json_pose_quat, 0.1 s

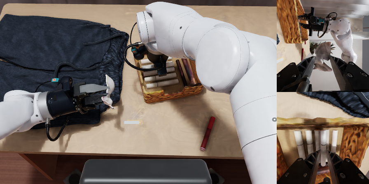R 560 -51 35, 20 -6 -98, 97 18 18, 14. L 387 93 154, 14 -98 14, -2 13 99, 38. Camera 8 3 851, 48 1 -88, 0 -100 -1
{"right": {"position": [0.560, -0.051, 0.035], "rotation": [0.096, 0.640, 0.761, 0.038], "gripper": 0.014}, "left": {"position": [0.387, 0.093, 0.154], "rotation": [0.752, 0.655, 0.048, 0.055], "gripper": 0.038}}

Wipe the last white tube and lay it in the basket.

{"right": {"position": [0.560, -0.052, 0.035], "gripper": 0.029}, "left": {"gripper": 0.000}}
